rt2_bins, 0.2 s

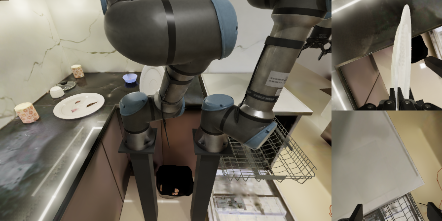R 344 -699 286, 18 -9 -98, -43 -90 0, 88. L 272 138 295, 3 7 -100, -35 -93 -7, 6. Camera -560 -2 581, 82 6 -58, 5 -100 -3

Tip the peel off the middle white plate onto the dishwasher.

0 128 128 128 128 128 128 0 152 117 116 100 139 127 254
